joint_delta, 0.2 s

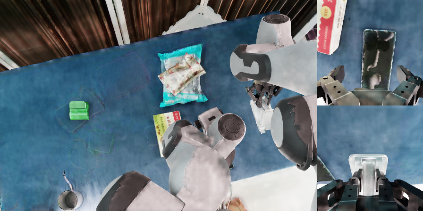R joints -7 48 -7 -107 -2 126 -58, 459 -390 122, -50 -1 -86, 3 -100 0, 19. L joints -50 49 -1 -115 -1 164 -109, 353 -191 94, -2 -1 -100, 25 -97 0, 85. Camera 252 17 1245, 23 -5 -97, -21 -98 0

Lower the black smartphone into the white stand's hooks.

R500500500500500500500481 L491553505548513510512501
